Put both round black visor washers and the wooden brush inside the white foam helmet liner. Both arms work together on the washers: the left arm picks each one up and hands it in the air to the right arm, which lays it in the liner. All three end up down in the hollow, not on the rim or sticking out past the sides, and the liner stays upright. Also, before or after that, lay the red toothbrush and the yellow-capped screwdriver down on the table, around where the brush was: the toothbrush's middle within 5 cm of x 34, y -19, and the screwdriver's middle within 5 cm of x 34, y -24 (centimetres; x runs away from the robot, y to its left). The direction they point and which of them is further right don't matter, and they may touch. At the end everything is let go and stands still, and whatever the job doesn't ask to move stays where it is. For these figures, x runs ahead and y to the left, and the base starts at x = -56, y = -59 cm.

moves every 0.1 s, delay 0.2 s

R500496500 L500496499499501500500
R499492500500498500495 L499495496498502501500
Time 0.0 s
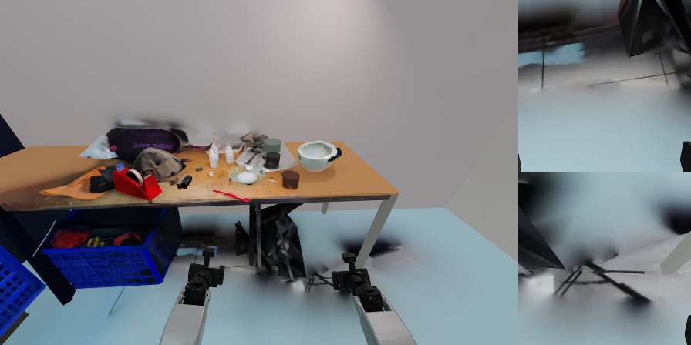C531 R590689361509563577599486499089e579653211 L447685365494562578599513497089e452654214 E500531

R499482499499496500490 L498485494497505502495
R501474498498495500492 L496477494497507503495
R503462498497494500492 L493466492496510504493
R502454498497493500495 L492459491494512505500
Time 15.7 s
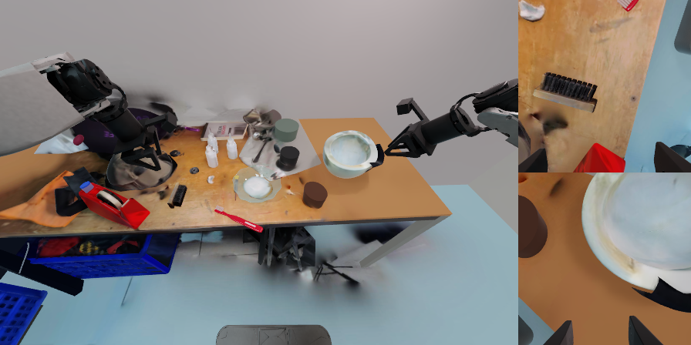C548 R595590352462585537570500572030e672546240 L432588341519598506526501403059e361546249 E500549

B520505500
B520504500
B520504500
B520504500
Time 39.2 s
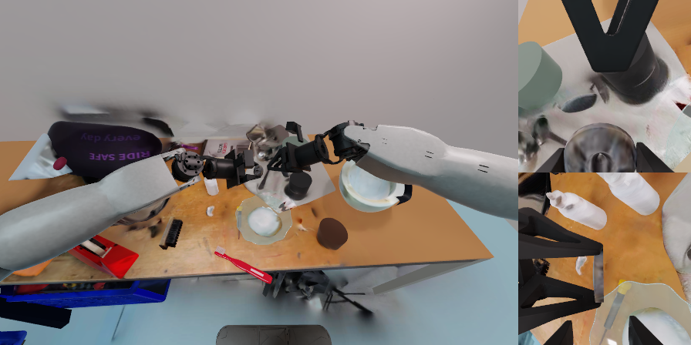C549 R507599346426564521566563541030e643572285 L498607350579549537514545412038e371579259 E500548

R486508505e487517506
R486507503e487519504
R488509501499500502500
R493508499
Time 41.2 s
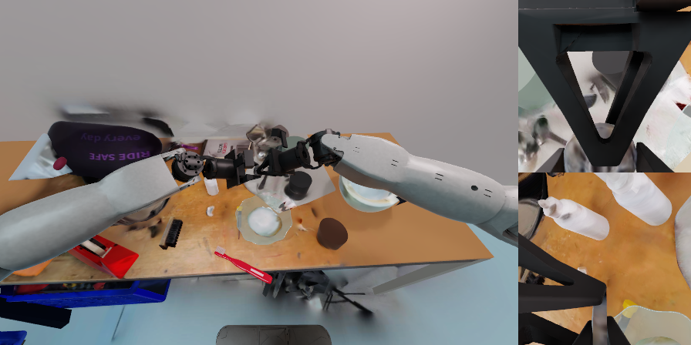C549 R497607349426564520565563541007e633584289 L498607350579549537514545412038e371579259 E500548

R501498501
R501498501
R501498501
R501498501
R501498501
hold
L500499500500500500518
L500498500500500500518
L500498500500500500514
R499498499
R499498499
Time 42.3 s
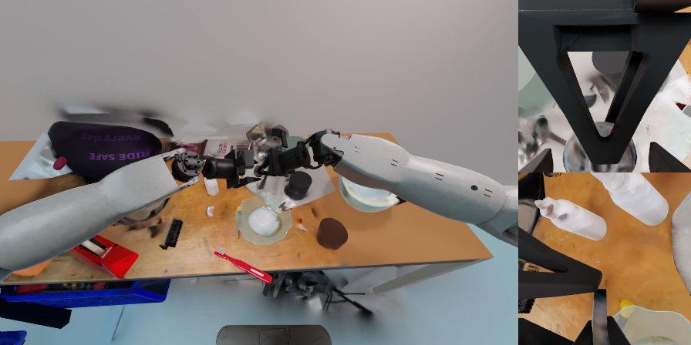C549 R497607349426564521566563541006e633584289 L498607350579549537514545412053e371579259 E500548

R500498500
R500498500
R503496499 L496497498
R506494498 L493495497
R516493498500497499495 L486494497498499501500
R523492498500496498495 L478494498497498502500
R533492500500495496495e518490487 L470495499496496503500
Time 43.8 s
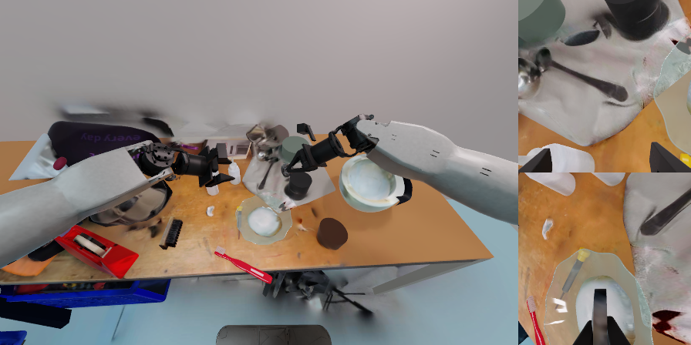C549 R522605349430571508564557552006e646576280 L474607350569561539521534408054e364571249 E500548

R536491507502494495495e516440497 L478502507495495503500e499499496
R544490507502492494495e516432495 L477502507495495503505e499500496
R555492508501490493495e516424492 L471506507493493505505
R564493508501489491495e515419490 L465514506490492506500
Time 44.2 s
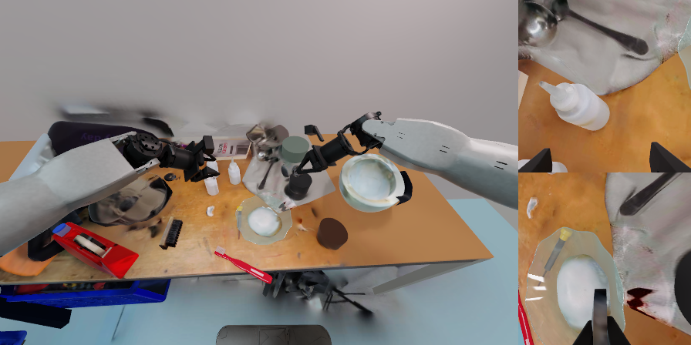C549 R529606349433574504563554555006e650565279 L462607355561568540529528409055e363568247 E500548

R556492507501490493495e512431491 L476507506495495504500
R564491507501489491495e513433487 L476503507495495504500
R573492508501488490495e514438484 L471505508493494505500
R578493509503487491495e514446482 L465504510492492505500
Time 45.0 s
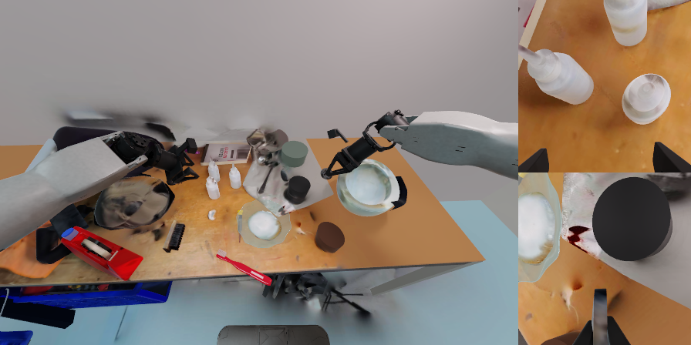C549 R556614350442582496558545568007e654547270 L440620359546581537542517411058e360569245 E500548

R538499501499493493495 L465507509491492506500
R527499504499498495495 L478501507495495503500
R526498501498497496495 L478501506494495503500
R530498499498493495495 L475502507493494504500
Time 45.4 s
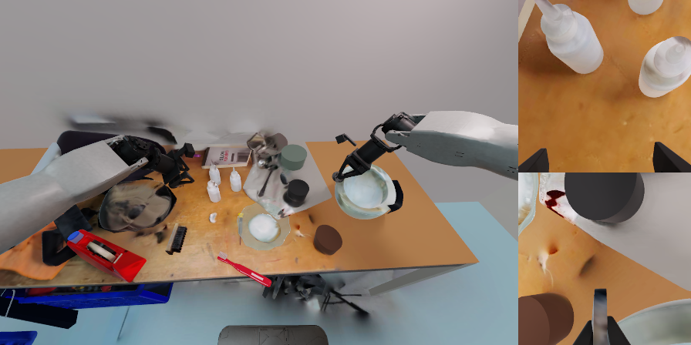C549 R571619348448585491555541573007e659548266 L435629358539586533547512413058e365571244 E500548

R539501502500493493495 L466504512492492506500
R526500504500497496495 L478503508495495504500
R524499503500497497495 L480502508495495503500
R527499501500494497495e503507495 L474505508494494504500
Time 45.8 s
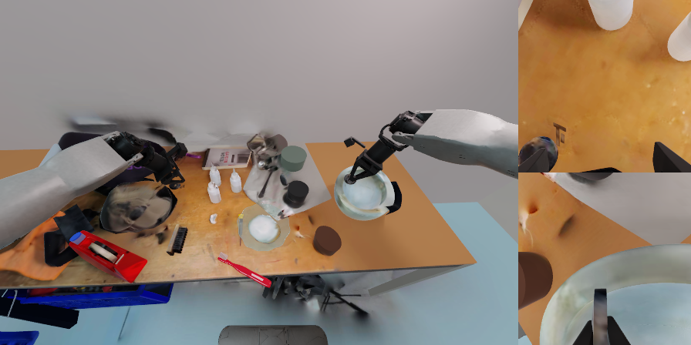C549 R582623349455588486553539575007e659550266 L425633365531591527553507415058e365572251 E500548

R531499503500494496495e503508494 L468506511493492506500
R531502502500496496495 L466508512492492506500
R530508498499496495495 L470508512493492505500
R519502499499497498495 L480506510495495503500
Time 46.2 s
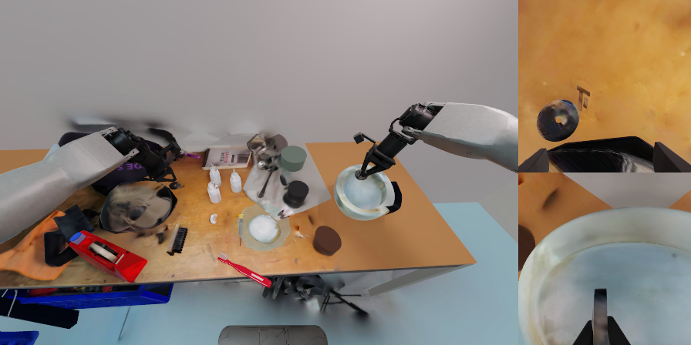C549 R592621351460590484548536580006e659551265 L414636367523595521560503420058e367572254 E500548

R512496503500498499495e501510497 L487509507496496502500
R509493504e501514497 L488511506496497502500
R508500499500499499495 L491511505497497502500
R508512493497500498495 L495511503
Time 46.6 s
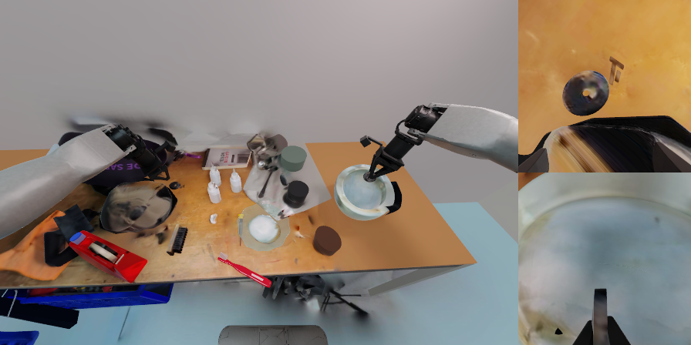C549 R599621352464592482546534582007e660552264 L406640371517597516565501424058e369572258 E500548

R505508495 L499510503
R501498500e500510498 L500510502499500501500
R500495501e500511497 L501507501
L502507500
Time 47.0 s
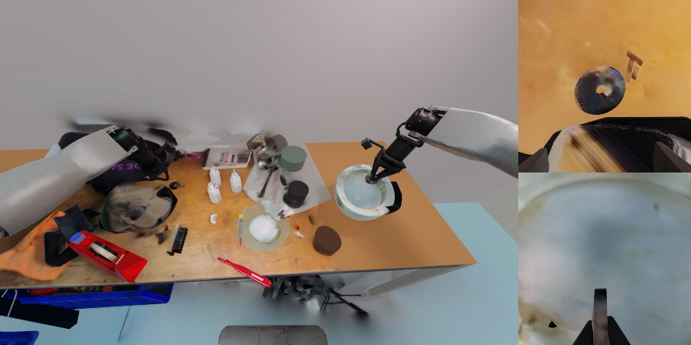C549 R601624351465592481545534582006e660555263 L403643373515598515567501426058e370573261 E500548

R503510493 L502508500
R503505495 L501509500e502496504
R501498499 L501507500e501495503
R501497500 L501503500
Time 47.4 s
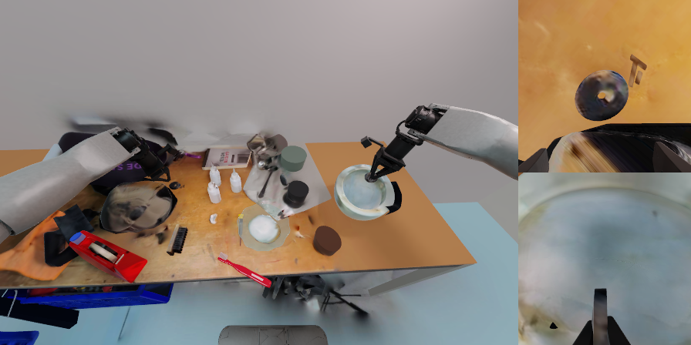C549 R600624351465592480545535582006e660558263 L404646373515598515567501426058e371574262 E500548

R500497500 L501496505
R500497500 L501497504
R501498500
R501498500
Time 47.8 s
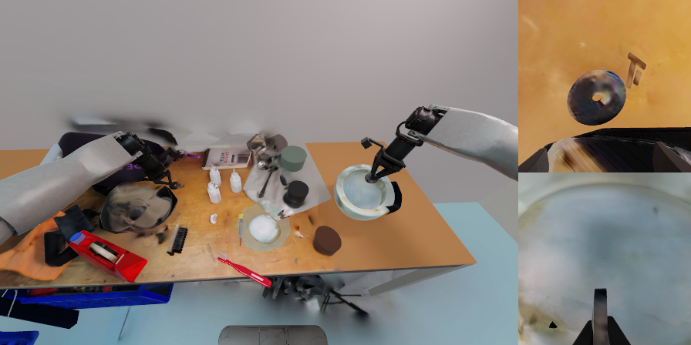C549 R601624351465592480545535582006e660558262 L404649373515598514567500426058e371574262 E500548

R500498500
R500497500
R500497500
R500498500
R501498500
R501498500
R500498500
R500497500
R500497500
R500498500
R500501500 L501502500
R499505500 L501505501
R497514498 L503512503
R495522497 L504518504499499499500
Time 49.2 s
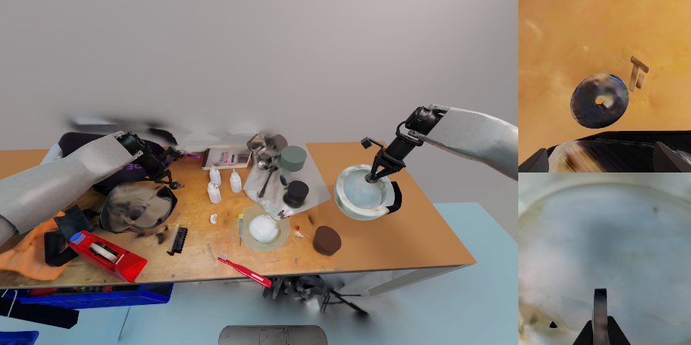C549 R601624351465592480546535582006e660558262 L404649374515598514567501426058e372574263 E500548

R493532494 L506523503
R491536494e496521500 L506525503
R491535494e495522500 L505520503
R493536494 L504517501
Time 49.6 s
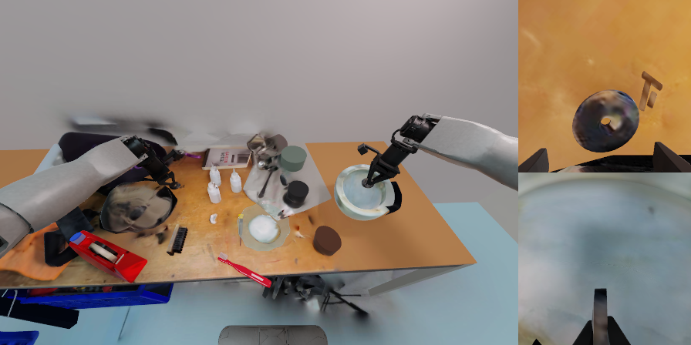C549 R600632350466592481547534582006e660562262 L405656376515598514568500426058e374577265 E500548

R495532493 L503511500
R495523495 L502508500
R496511498 L502504500e501495504
R496503501 Le500493503
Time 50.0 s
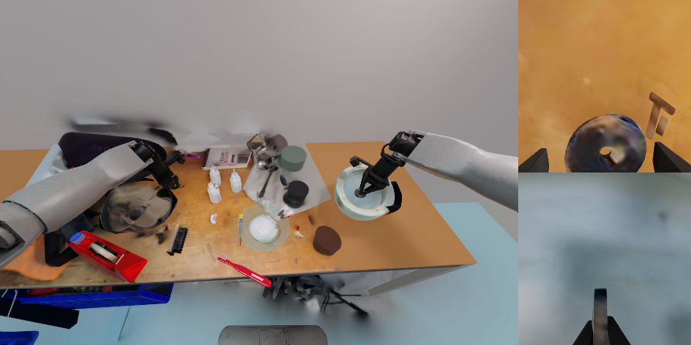C549 R598645348466592480547535581006e658568263 L406662377515598514568500426058e376580267 E500548

R497500501500500501519 L500500499499500500493
R498499501500500501519 L500499500500500500493
R498499500501500501516 L501498500500500500486
L501498500500500500486
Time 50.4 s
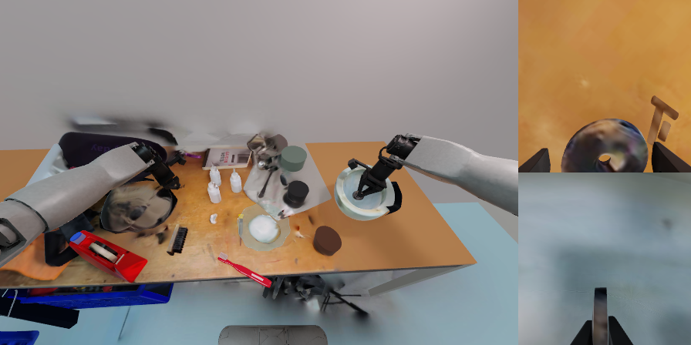C549 R597646348466592480547535581022e658569263 L406663377515598514568500426051e377579268 E500548

L500498500500500500486
L500498500500500500486
L501498500500500500493
L501498500500500500493
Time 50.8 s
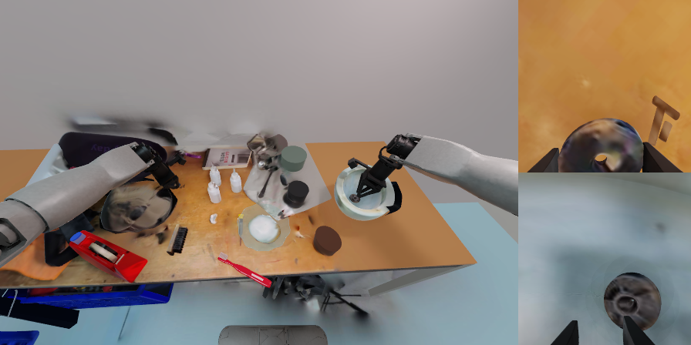C549 R597646349465592481547534581024e658570263 L406663377515598514568500426045e377579268 E500548

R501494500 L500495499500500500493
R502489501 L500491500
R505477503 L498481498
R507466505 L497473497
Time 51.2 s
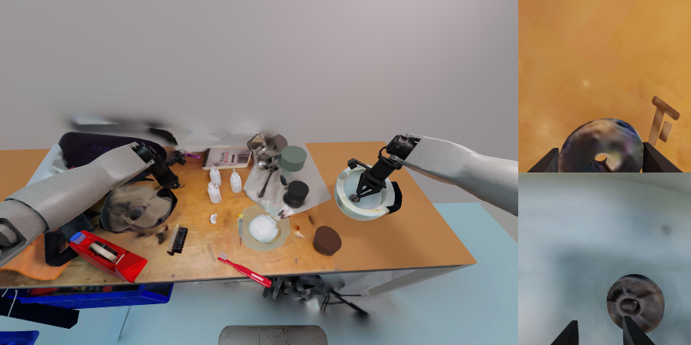C549 R597646348465592481546535582024e658569263 L407663377515598514568500426045e376579267 E500548

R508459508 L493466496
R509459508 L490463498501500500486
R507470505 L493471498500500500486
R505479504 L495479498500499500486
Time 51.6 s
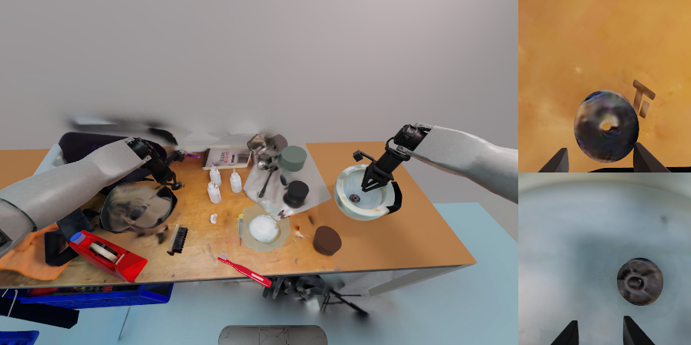C549 R598635349464591480545535582024e659565262 L406655375515598513567499426034e374575266 E500548

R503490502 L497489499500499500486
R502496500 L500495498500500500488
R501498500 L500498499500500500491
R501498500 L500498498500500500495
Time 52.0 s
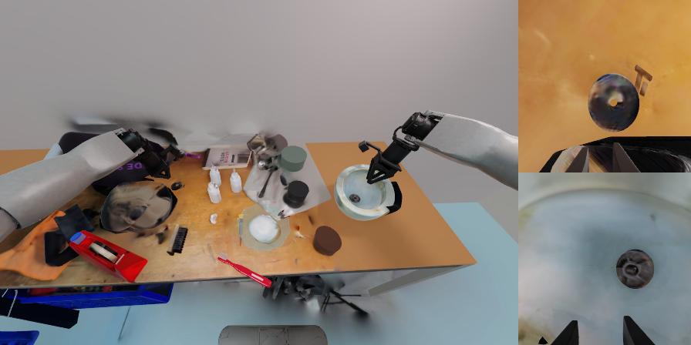C549 R600628351464592482546534582024e660562262 L405648376515598514568500426010e372572265 E500548

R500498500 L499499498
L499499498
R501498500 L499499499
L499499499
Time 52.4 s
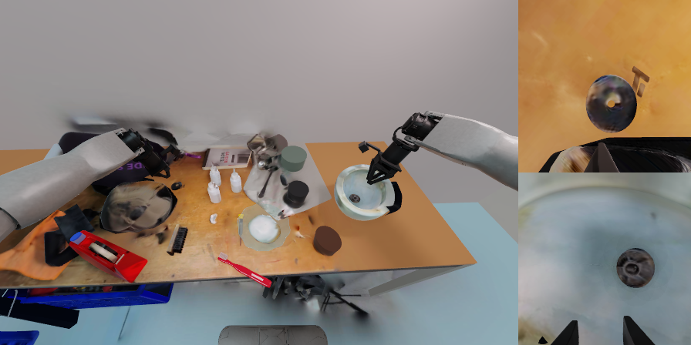C549 R600628351465592482546534582024e660562262 L405648375515598514567500426000e372572265 E500548

L499499499
L499498499
L499499499
L499499499
L499499499
L499500499499500500519
L500501499500500500519
L502503500500500500533
L503507499500499500521
L504509499500499500530
L505509499499499499521
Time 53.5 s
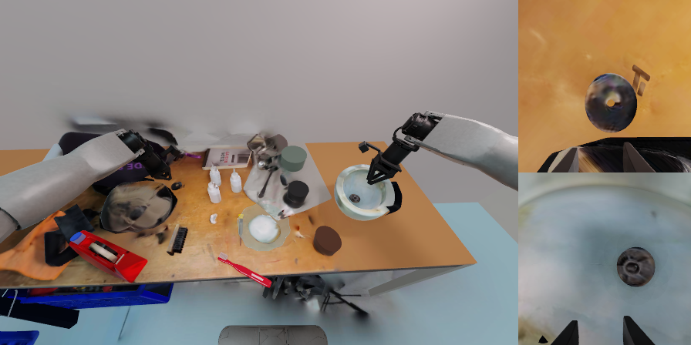C549 R600628351465592481546534582024e660562262 L405649375514598514568501426035e372573264 E500548

L506508499499500499512
L504506500
L503506500e501495503
L503505500e501494503
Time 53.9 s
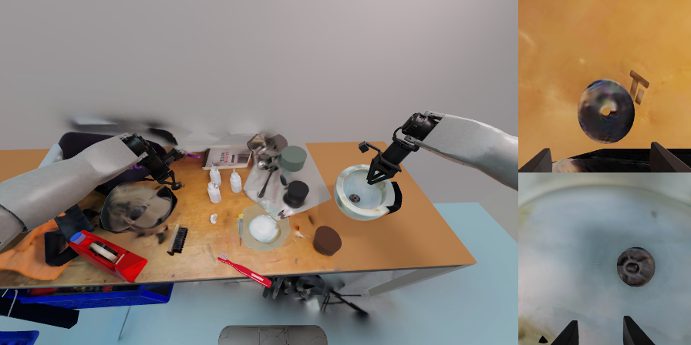C549 R600628351465592481546534582024e660562262 L406652375515598514568500427054e373574265 E500548

L502503500500499500500
L503495506
L502496504
L502499501
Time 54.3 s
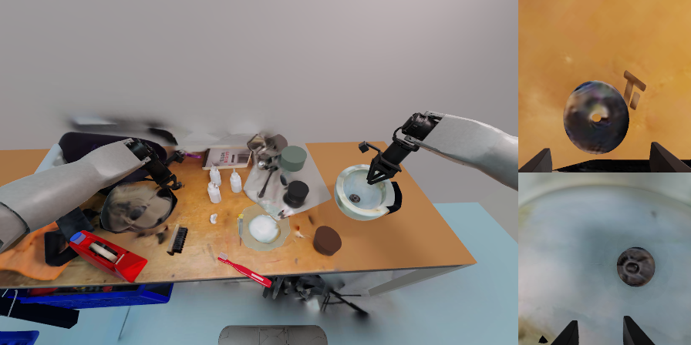C549 R600628351465592481546534582024e660562262 L407656373515598513569499427054e373574265 E500548

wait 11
L500500500
L500502500
L501507501
L502510501
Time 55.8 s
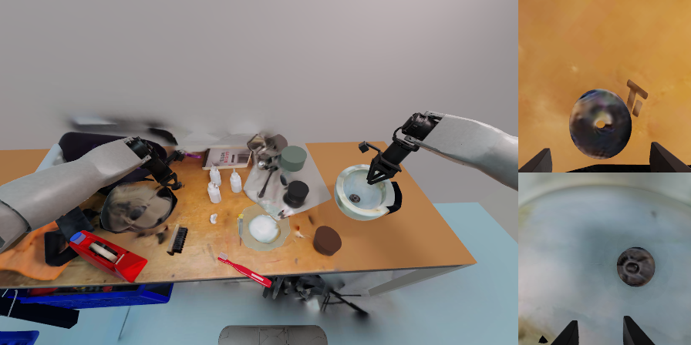C549 R600628351465592481546534582024e660562262 L407656375515598514569500428054e374574266 E500548

L502508501
L503508499499501501500
L501506501
L502506501
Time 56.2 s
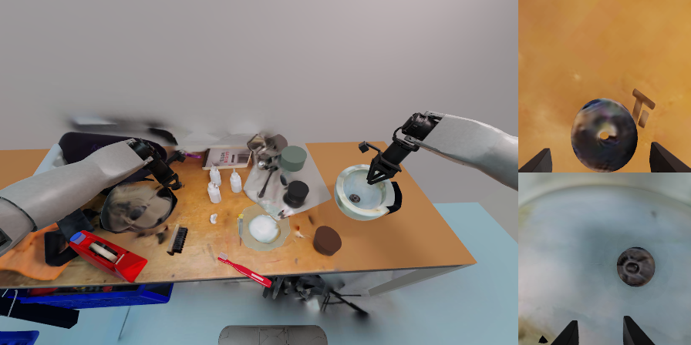C549 R600628351465592481546534582024e660562262 L408658375515598514569500428054e375575267 E500548

L501506501e501495504
L500506500e501494503
L500504501
L501500503
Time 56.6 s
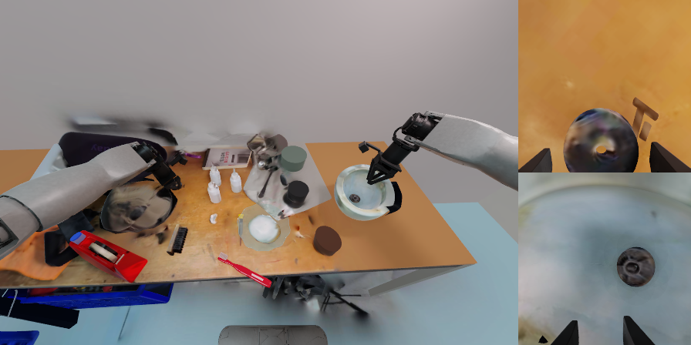C549 R600628351465592481546534582024e660562262 L408662375514598513569500427054e375576268 E500548

L502500501
L501500500501500500493
L500499500501500500493
L500499499500500500486
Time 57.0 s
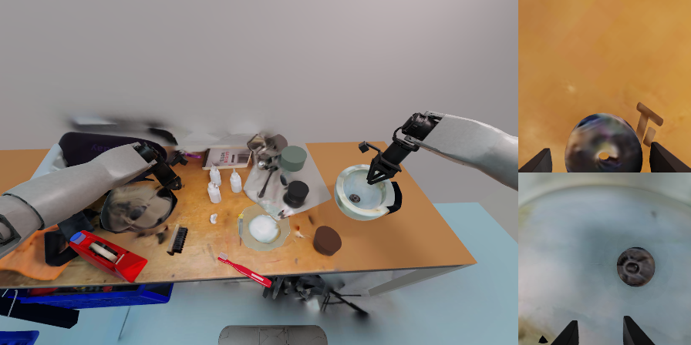C549 R600628351465592481546534582024e660562262 L408663376514598514569501428053e376575269 E500548

L500498500500500500486
L501498500500501500486
L500498500500501499486
L500498500500500499493
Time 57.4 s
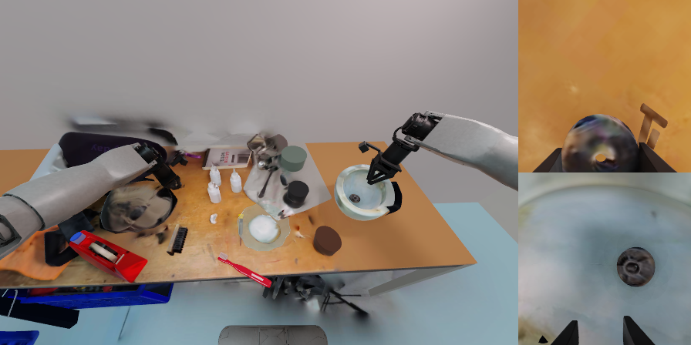C549 R600628351465592481546534582024e660562262 L408663376513598514569501428040e376575269 E500548

L500498499500500500493
L500498499500500500493
L500498499
L500498499
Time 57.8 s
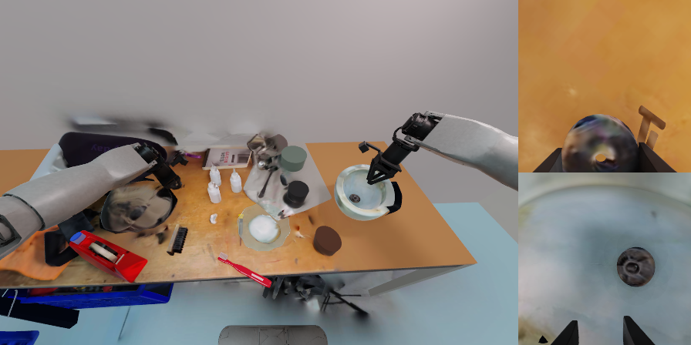C549 R600628351465592481546534582024e660562262 L409663376514598514569501427040e376575268 E500548

L500498499
L500498499
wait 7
L500495500
L500491500
L498481499
L495473497
L493465498
L492463499
L494472499
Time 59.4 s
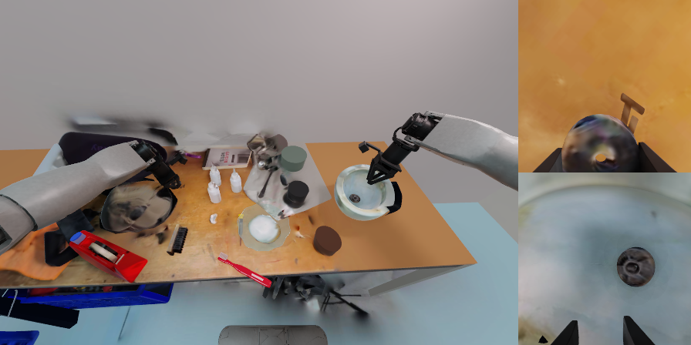C549 R600628351465592481546534582024e660562262 L409658374515598513568499427040e374573267 E500548

L496480499
L497490499
L499495499
L499498499
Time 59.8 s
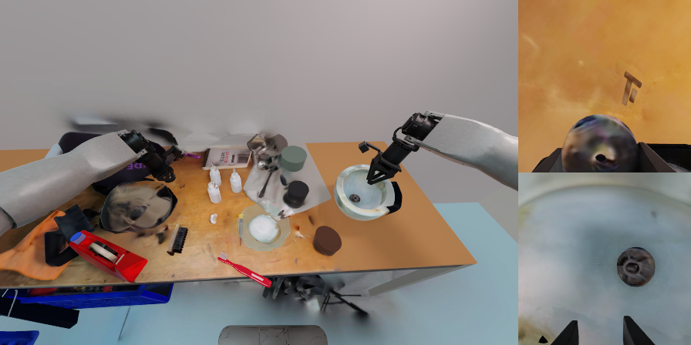C549 R600628351465592481546534582024e660562262 L407648375515598515569501427040e372569265 E500548

L499498499
L498499499
L498499499
L498499500
L499498500
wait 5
R496498499 L502496499
R491497499499502501500 L506493498501501500490
R481494498500504503500 L514486496502503499490
R472492497500506505500 L520481495503503498490
